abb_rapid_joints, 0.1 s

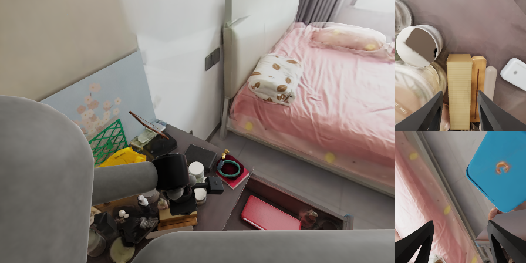R joints -65 94 -121 -117 -119 -24 -49, 158 -455 86, 24 -59 -77, -29 71 -64, 59. L joints -29 53 -73 -136 -2 76 -32, 304 95 65, 1 -8 -100, -99 -16 0, 37. Torso joints 659. Base. Camera 67 60 625, 69 0 -72, -1 -100 -1
T_ROB_R: MoveAbsJ [-65.3,94.4,-121.3,-117.1,-118.9,-24.2,-48.6], vmax, fine, tool0;
T_ROB_R: g_MoveTo 58.8;
T_ROB_L: MoveAbsJ [-29.5,53.3,-72.7,-136.5,-2.5,76.3,-32.2], vmax, fine, tool0;
T_ROB_L: g_MoveTo 37.4;
Set_torso [659.1];
Set_base [0.0,0.0,0.0];

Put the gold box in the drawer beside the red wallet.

T_ROB_R: g_MoveTo 59.6;
T_ROB_L: MoveAbsJ [-30.4,52.4,-73.6,-135.2,-0.5,76.1,-30.2], vmax, fine, tool0;
T_ROB_L: g_MoveTo 39.0;
